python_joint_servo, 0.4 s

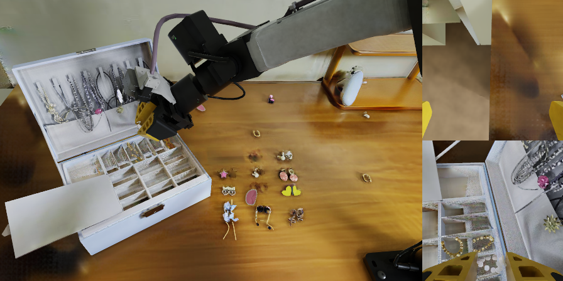R joints 48 121 85 -12 -38 -45, 270 64 97, -12 81 -58, 96 25 15, 21. L joints 13 77 98 -84 7 12, 270 445 304, 46 -1 -89, 0 -100 1, 94. Camera -119 -15 453, 69 -10 -71, -9 -99 4
right.servo_j([0.845, 2.106, 1.479, -0.210, -0.663, -0.791])
right.gripper.move(0.021)
left.servo_j([0.234, 1.337, 1.702, -1.475, 0.121, 0.205])
left.gripper.move(0.094)

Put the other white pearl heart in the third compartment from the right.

right.servo_j([0.854, 2.142, 1.446, -0.196, -0.648, -0.781])
right.gripper.move(0.000)
